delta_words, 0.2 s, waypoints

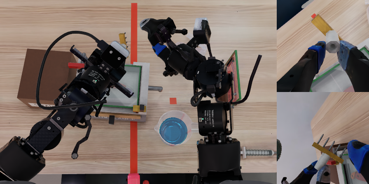R 24 653 339, -60 40 69, 36 91 -21, 77. L -46 684 309, 39 48 79, 77 30 -56, 15. Camera 896, 0 96 29, 100 0 0

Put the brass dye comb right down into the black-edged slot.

R right 0 tipaway 0 open 1 L left 16 up 5 near 5 tipnear 7 cw 1 tipleft 4 close 15
